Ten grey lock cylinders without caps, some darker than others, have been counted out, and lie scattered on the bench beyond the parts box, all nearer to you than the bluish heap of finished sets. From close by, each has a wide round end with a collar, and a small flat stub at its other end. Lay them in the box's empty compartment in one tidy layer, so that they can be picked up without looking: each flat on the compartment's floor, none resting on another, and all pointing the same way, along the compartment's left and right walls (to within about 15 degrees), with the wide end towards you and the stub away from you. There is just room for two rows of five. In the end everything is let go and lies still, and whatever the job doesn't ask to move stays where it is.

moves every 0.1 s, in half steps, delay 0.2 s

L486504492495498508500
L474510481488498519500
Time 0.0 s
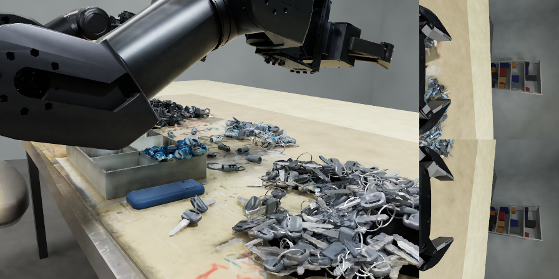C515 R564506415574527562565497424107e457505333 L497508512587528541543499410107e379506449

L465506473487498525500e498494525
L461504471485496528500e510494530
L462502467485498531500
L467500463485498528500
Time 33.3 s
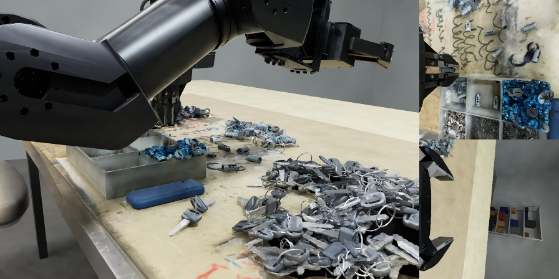C515 R564506415574527562565497424107e457505333 L476538446491599514418501443012e438448478

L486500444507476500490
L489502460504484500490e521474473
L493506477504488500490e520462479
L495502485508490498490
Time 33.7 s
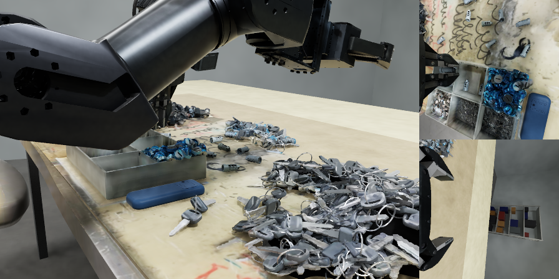C515 R564506415574527562565497424107e457505333 L473537434488598516428503430012e443448470

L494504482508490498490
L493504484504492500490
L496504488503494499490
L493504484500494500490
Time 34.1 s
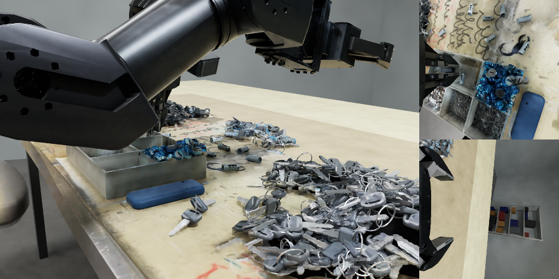C515 R564506415574527562565497424107e457505333 L472538429488597519434506425012e446444467

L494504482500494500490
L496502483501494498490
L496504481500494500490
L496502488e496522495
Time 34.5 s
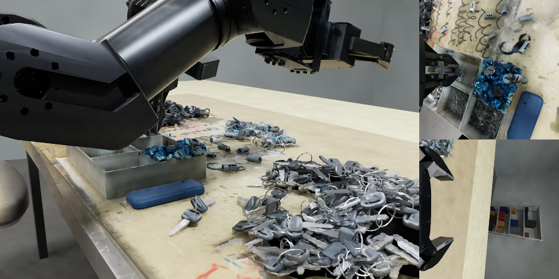C515 R564506415574527562565497424107e457505333 L471538427487597520437508423012e445447466

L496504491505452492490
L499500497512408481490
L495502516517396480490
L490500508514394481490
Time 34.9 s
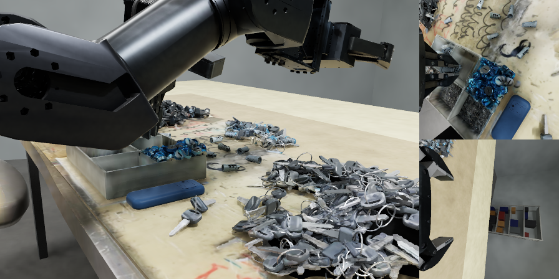C515 R564506415574527562565497424107e457505333 L471539423488597519460513409012e443450469

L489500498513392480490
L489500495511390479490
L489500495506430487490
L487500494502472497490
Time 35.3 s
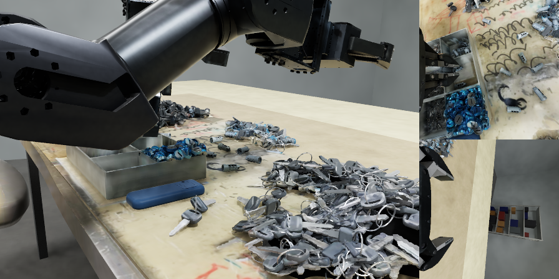C515 R564506415574527562565497424107e457505333 L472539426488597521534524409012e435453480

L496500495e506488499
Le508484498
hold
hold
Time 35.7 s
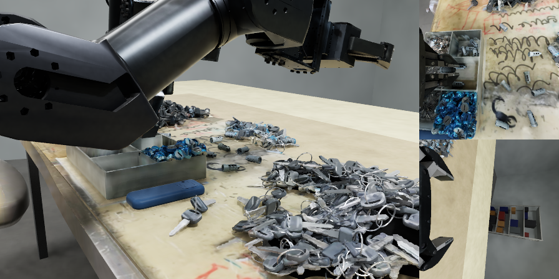C515 R564506415574527562565497424107e457505333 L470539425487597520553524419012e432456481

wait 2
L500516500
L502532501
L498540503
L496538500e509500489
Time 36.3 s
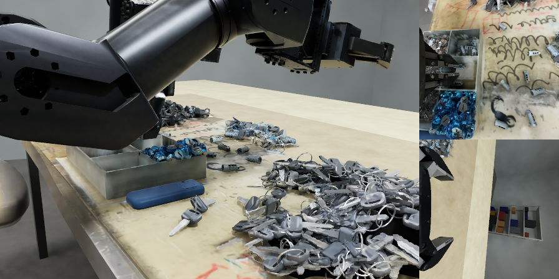C515 R564506415574527562565497424107e457505333 L471541425487597520553524419012e433455480

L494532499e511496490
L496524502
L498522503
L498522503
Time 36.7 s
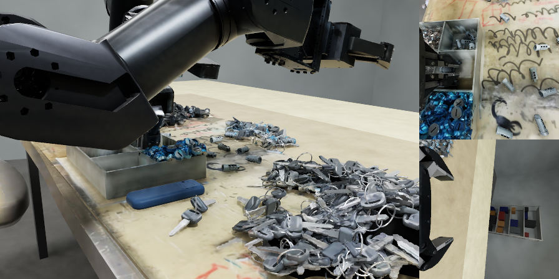C515 R564506415574527562565497424107e457505333 L470547425487597520553524418012e434457478

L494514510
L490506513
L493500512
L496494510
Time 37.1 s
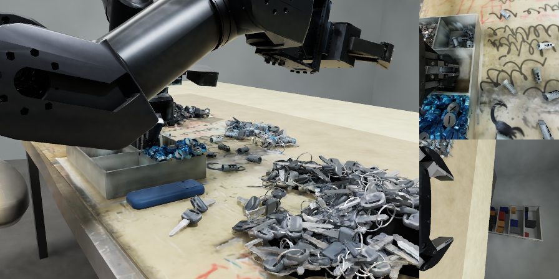C515 R564506415574527562565497424107e457505333 L469551426487597520553524419012e434458478

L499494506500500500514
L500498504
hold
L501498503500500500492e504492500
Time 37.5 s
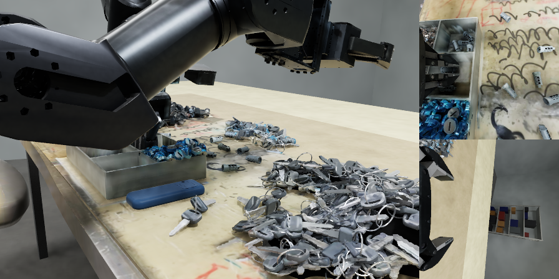C515 R564506415574527562565497424107e457505333 L468550427487597520553524419018e433457480

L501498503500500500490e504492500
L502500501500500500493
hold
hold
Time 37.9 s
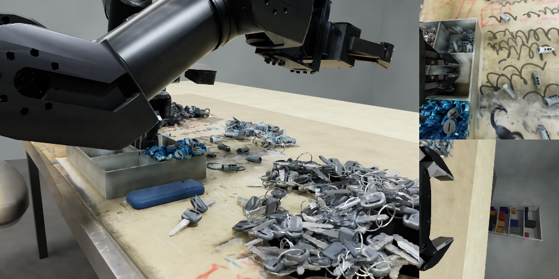C515 R564506415574527562565497424107e457505333 L468550427487597520553524419016e433456480

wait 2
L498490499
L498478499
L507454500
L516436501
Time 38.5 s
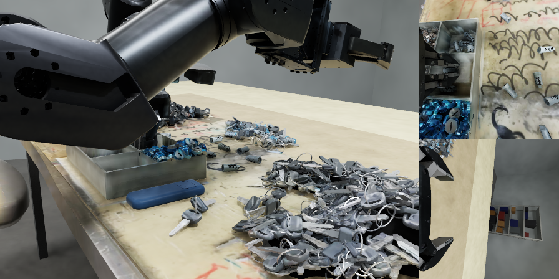C515 R564506415574527562565497424107e457505333 L468549427486597520552524418015e434455480

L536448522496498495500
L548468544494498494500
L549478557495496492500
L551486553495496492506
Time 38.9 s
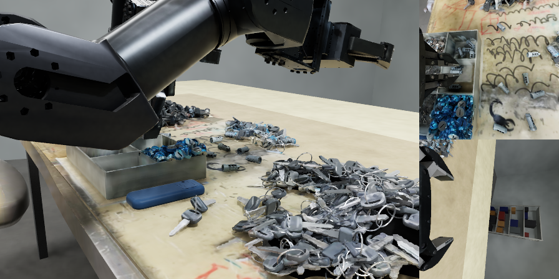C515 R564506415574527562565497424107e457505333 L472540429487598518552522418015e433451483

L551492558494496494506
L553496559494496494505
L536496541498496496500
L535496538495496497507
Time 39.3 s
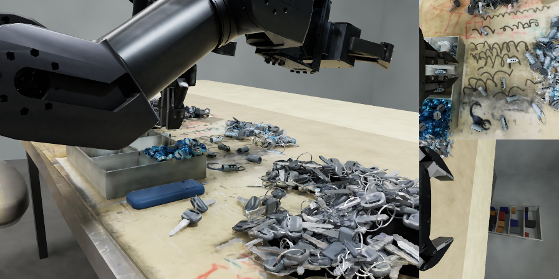C515 R564506415574527562565497424107e457505333 L481538440491599513554516418020e431447486

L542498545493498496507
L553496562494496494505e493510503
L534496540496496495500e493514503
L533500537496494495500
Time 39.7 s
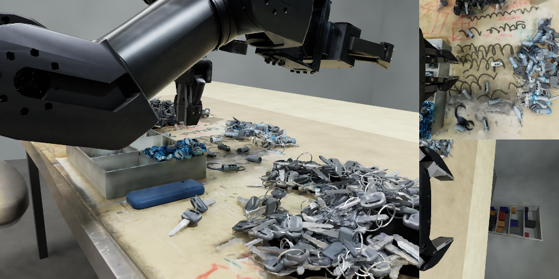C515 R564506415574527562565497424107e457505333 L489538448493599509555511418026e431446487

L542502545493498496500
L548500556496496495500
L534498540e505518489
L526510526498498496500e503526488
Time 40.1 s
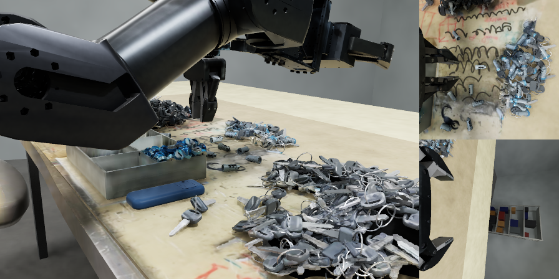C515 R564506415574527562565497424107e457505333 L497538457496600505557506418027e431448486

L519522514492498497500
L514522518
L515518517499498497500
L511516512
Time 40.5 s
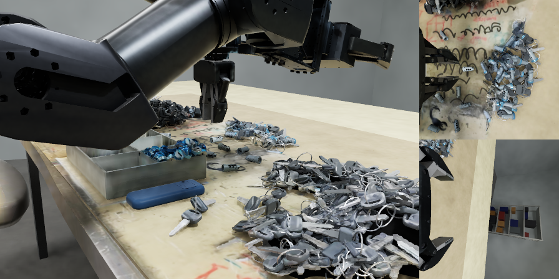C515 R564506415574527562565497424107e457505333 L502540462498600502558503419027e432451483

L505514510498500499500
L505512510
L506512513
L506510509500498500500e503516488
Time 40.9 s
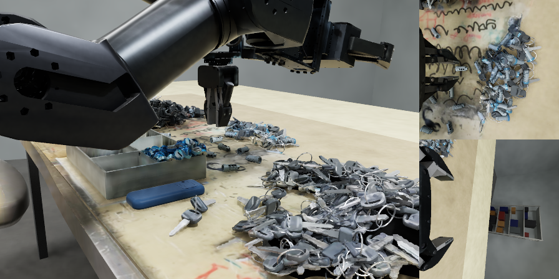C515 R564506415574527562565497424107e457505333 L505543465500600500559500419027e434453481

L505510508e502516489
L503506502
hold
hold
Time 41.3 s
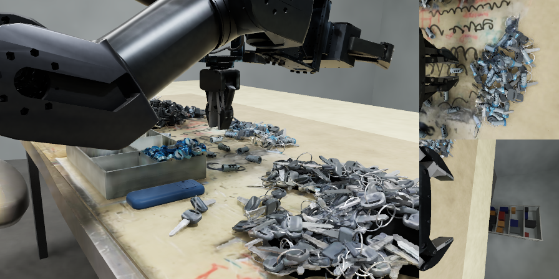C515 R564506415574527562565497424107e457505333 L505545466500600500559500420027e435455478

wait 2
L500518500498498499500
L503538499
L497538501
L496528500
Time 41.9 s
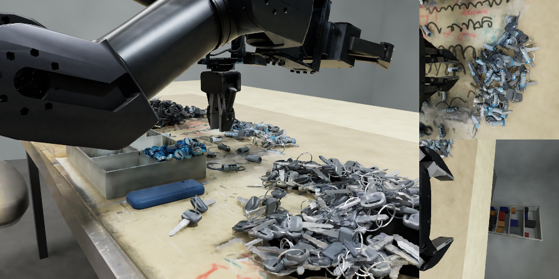C515 R564506415574527562565497424107e457505333 L506547466501600499560499420027e436456477

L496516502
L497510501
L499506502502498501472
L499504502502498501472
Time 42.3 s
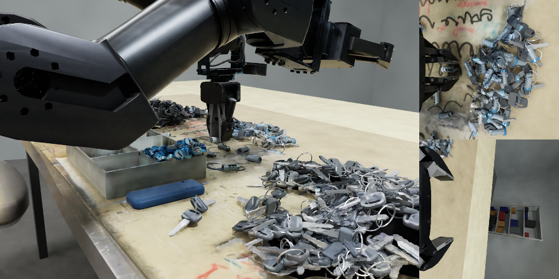C515 R564506415574527562565497424107e457505333 L506552466500600499560499420027e437458474

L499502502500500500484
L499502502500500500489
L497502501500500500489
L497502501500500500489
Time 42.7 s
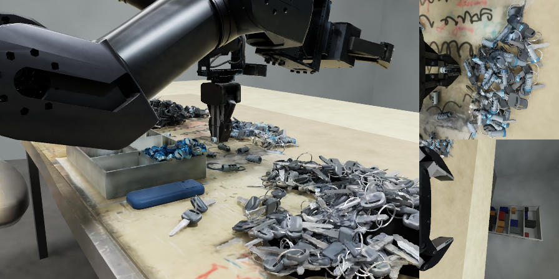C515 R564506415574527562565497424107e457505333 L506552466500600499561499421012e437458474

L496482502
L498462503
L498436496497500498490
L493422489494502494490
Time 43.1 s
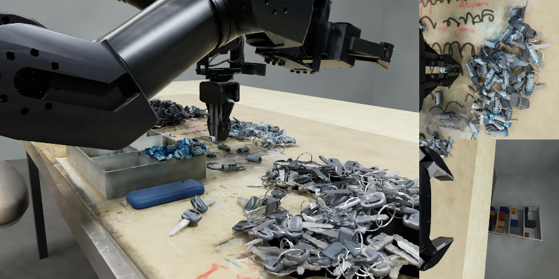C515 R564506415574527562565497424107e457505333 L505550466500600499560500420012e435458476

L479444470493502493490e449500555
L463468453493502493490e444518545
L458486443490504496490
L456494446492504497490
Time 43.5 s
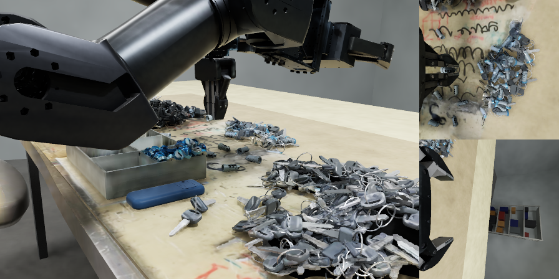C515 R564506415574527562565497424107e457505333 L502538462503600496560495420012e428455486

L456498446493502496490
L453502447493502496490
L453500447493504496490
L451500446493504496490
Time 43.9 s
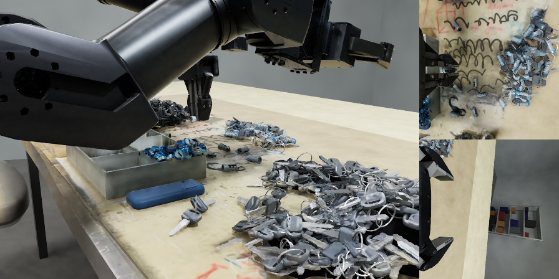C515 R564506415574527562565497424107e457505333 L494537451506599491558489419012e420458491

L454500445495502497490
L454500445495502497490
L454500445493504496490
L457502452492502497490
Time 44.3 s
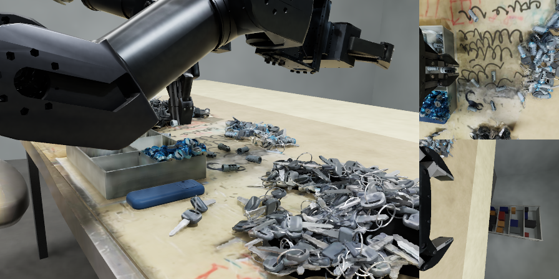C515 R564506415574527562565497424107e457505333 L485537440509599487556484419012e413461494

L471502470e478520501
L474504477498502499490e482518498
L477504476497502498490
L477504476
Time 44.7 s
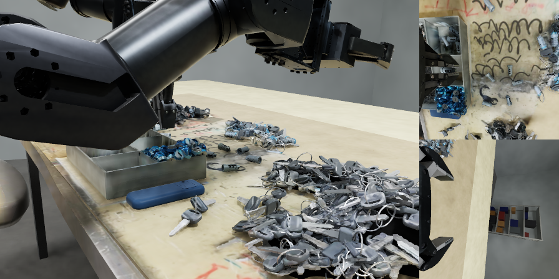C515 R564506415574527562565497424107e457505333 L478537431511598483554479419012e409465494

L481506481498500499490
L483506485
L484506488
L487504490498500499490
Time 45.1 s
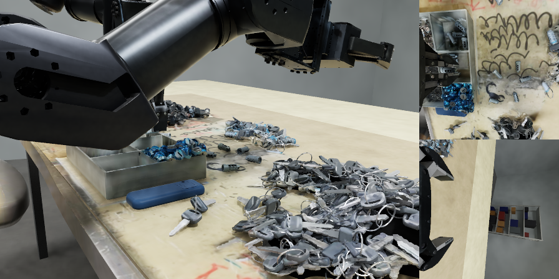C515 R564506415574527562565497424107e457505333 L475538427513597481553477418012e407467494

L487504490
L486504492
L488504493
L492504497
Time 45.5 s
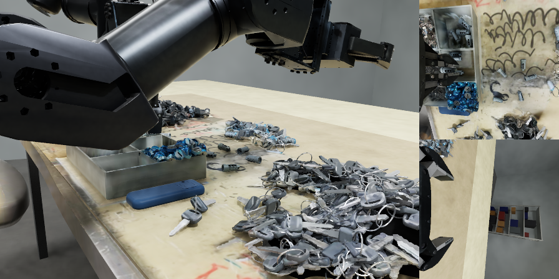C515 R564506415574527562565497424107e457505333 L473538424513597480553476419012e406468494

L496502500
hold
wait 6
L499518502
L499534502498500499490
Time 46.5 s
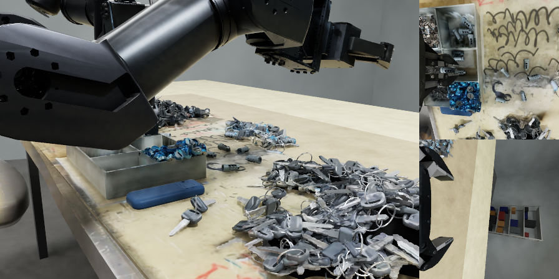C515 R564506415574527562565497424107e457505333 L472539423513597480553476419012e405469494

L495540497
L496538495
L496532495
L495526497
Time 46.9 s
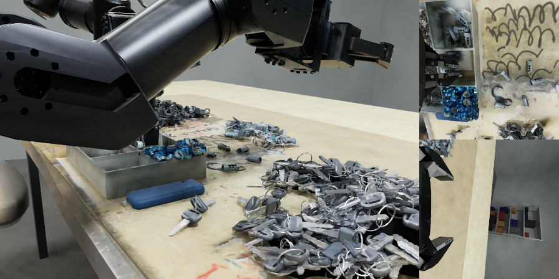C515 R564506415574527562565497424107e457505333 L471545424514597480553475419012e405470493

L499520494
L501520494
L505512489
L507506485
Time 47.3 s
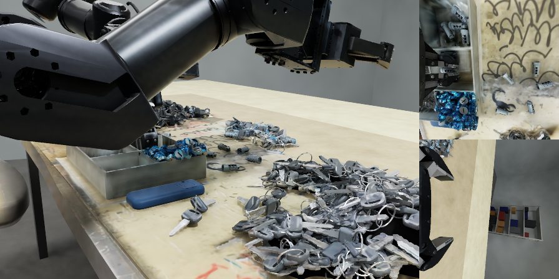C515 R564506415574527562565497424107e457505333 L471550423514597480553475419012e405472492

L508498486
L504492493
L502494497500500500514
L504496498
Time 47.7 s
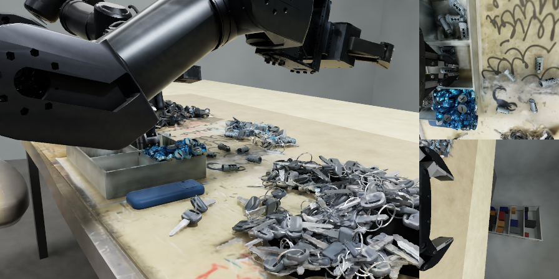C515 R564506415574527562565497424107e457505333 L472551421513597479553476419012e406473490

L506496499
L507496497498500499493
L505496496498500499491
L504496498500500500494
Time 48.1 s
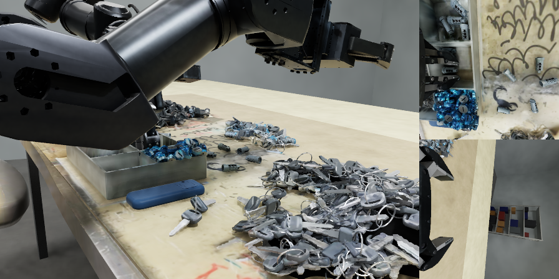C515 R564506415574527562565497424107e457505333 L472551421513597480553476419022e407473490

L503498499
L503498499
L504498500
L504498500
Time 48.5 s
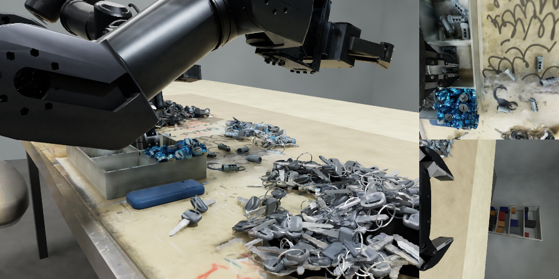C515 R564506415574527562565497424107e457505333 L472550421513597480553476419015e407473490

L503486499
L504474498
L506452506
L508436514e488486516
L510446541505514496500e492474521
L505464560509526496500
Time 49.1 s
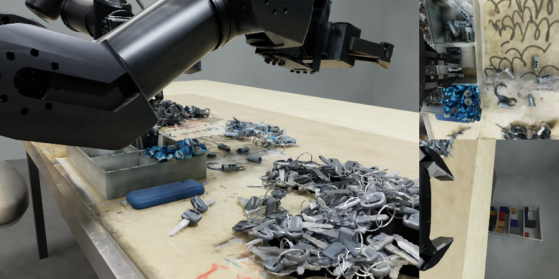C515 R564506415574527562565497424107e457505333 L471544421512597480553477418015e407471492

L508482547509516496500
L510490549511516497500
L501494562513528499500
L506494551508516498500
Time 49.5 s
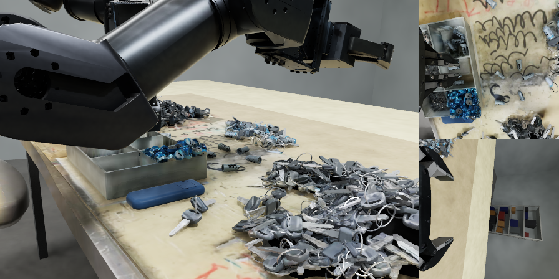C515 R564506415574527562565497424107e457505333 L472538430511598484540480411015e406465495

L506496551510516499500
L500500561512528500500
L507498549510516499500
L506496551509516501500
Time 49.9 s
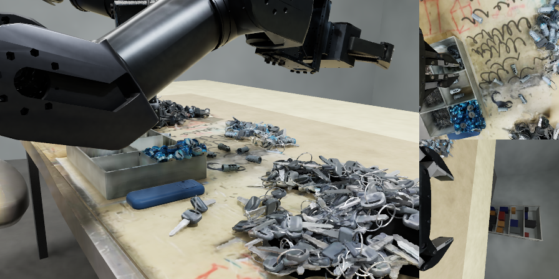C515 R564506415574527562565497424107e457505333 L471538441509599489524487404015e407460497

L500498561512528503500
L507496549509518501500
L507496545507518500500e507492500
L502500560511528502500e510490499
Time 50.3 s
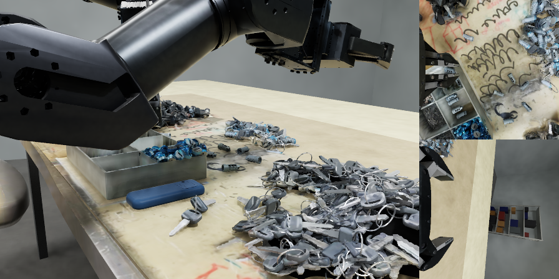C515 R564506415574527562565497424107e457505333 L471538452507600495509494401015e409456499

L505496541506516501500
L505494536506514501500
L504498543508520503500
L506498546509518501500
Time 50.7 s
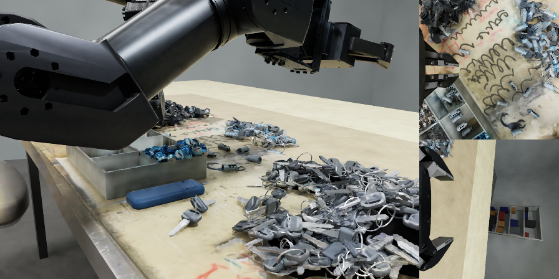C515 R564506415574527562565497424107e457505333 L471538461505600500494500400015e410454499

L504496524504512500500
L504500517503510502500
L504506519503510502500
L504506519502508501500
